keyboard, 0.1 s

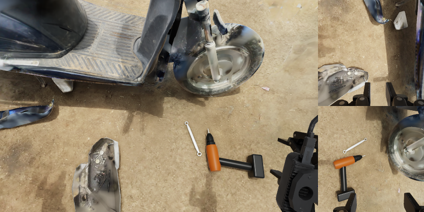R 268 420 66, 1 87 49, 18 -48 86, 69. L -447 447 91, 2 91 42, 18 -41 89, 24. Camera 1008, 0 91 41, 100 0 0

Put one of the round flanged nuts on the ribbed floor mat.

R> x1 L> f30 w15 k3 j1
